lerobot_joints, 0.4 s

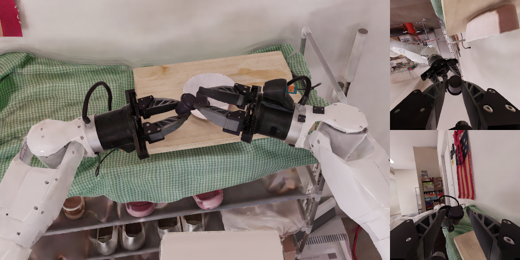R joints -54 -55 65 -97 59 22 46, 473 4 458, 23 96 15, 97 -21 -13, 45. L joints 54 -49 -64 -88 128 0 59, 477 52 439, 19 -96 19, 95 23 20, 28. Camera -159 28 1083, 67 0 -74, -1 -100 -1
{"right_j1.pos": -54.4, "right_j2.pos": -55.3, "right_j3.pos": 65.0, "right_j4.pos": -97.0, "right_j5.pos": 58.9, "right_j6.pos": 21.9, "right_j7.pos": 45.8, "right_grip.pos": 52, "left_j1.pos": 54.4, "left_j2.pos": -49.2, "left_j3.pos": -63.8, "left_j4.pos": -88.4, "left_j5.pos": 127.8, "left_j6.pos": 0.2, "left_j7.pos": 58.9, "left_grip.pos": 32}

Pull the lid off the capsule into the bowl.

{"right_j1.pos": -53.1, "right_j2.pos": -57.2, "right_j3.pos": 63.6, "right_j4.pos": -96.5, "right_j5.pos": 58.0, "right_j6.pos": 22.1, "right_j7.pos": 44.5, "right_grip.pos": 50, "left_j1.pos": 54.3, "left_j2.pos": -49.2, "left_j3.pos": -63.8, "left_j4.pos": -88.4, "left_j5.pos": 127.8, "left_j6.pos": 0.2, "left_j7.pos": 58.9, "left_grip.pos": 0}
